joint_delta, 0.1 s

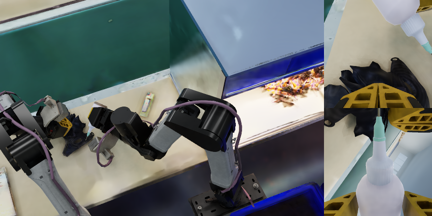R joints 42 105 33 50 14 -115, 354 73 90, 83 43 -36, 4 59 81, 44. L joints 17 133 92 -72 51 115, 377 172 48, -1 -82 -58, -100 -3 5, 0. Camera -239 105 1075, 48 -19 -86, -37 -93 0

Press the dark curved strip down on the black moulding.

R459408458444522678490 L498500504507481493500
